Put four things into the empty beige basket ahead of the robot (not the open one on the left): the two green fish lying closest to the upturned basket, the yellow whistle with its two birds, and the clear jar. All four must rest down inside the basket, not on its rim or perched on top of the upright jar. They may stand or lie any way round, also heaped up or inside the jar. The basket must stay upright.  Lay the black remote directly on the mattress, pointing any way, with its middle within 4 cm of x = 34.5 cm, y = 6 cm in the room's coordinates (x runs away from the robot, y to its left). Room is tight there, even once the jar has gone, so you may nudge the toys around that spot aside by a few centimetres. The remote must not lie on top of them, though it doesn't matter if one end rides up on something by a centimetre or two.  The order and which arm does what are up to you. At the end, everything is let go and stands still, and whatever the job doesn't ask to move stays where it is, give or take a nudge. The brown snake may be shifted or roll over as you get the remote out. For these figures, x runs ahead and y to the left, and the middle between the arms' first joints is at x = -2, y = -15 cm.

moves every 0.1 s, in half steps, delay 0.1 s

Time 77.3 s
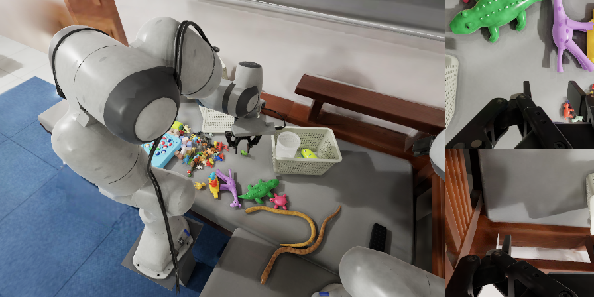C551 R640625347519589542408502538088e567578217 L516682396499599484401497488045e460551325

L423524467492500493507
L426526468492500493507
L431526470494502492505
L453516477496502493500
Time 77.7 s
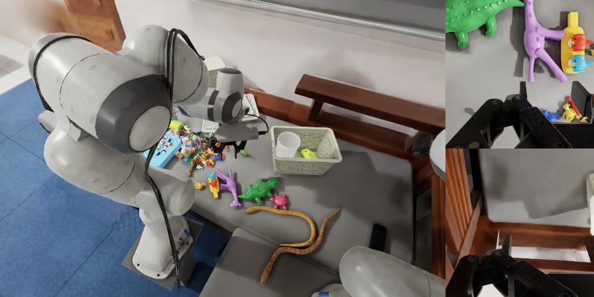C551 R640625347519589542408502538088e567578217 L503686392500598480401497485052e458551320

L465514480496504493500
L474512484496504493500
L478514484496504493500
L482514487496504493500
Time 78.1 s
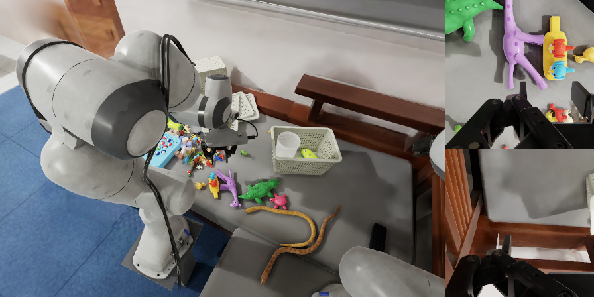C551 R640625347519589542408502538088e567578217 L496689389501598479401497484052e456551318

L486512489496504493500
L496504493496504493500
L502504495496504493500
L504506496496504493500
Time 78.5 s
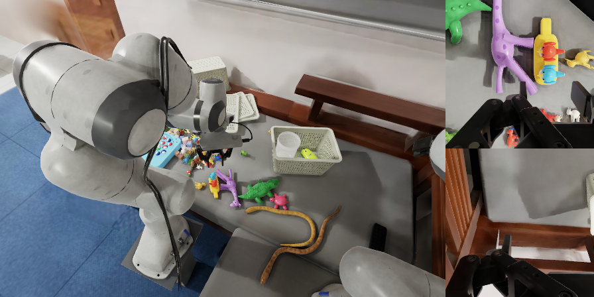C551 R640625347519589542408502538088e567578217 L493691388501598478401497483052e456551318

L504510496496504493500
L502512495496504493500
L504512494496504493500
L507508496496504493500
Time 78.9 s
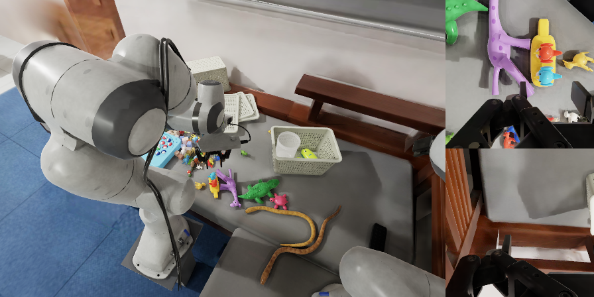C551 R640625347519589542408502538088e567578217 L491693387501598478402497483052e456551318

L511504499496506493500
L512502501496506493500
L514500502496506493500
L514500502496504493500
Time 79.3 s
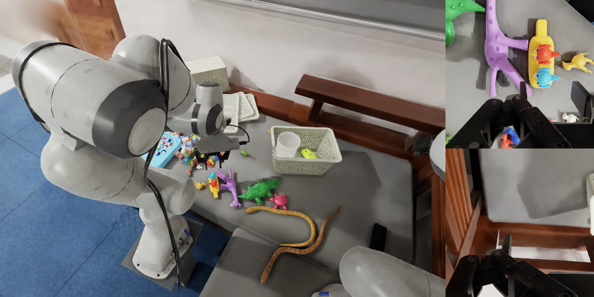C551 R640625347519589542408502538088e567578217 L491693386501598478402497483052e456551318

L514500502496504493500
L514500502496504493500
L513502500496506493500
L513502500496506493500
L512502501496504496500
L510502502496504496500
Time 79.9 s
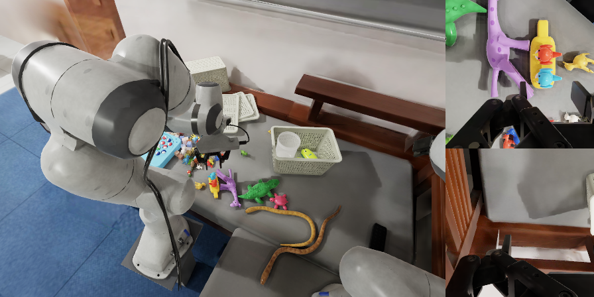C551 R640625347519589542408502538088e567578217 L491693386502597478401499483052e456551318

L510502502496504496500
L510502502496504496500
L512502501496504496500
L512502501496504496500
L512500501496504496500
L512500501496504496500
L507516492496500497500
L504534480496498497500
L503552474496496497500
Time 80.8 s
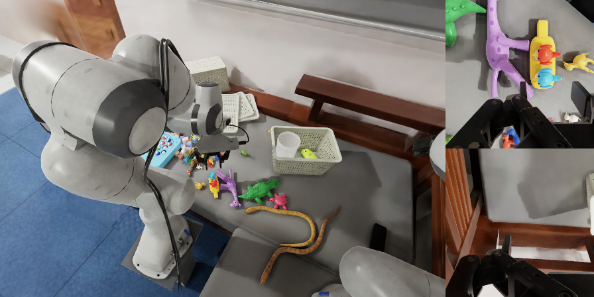C551 R640625347519589542408502538088e567578217 L491695386503597478402499483052e456551319

L504562469496496497500
L512568470
L517572471
L521570476496504497500
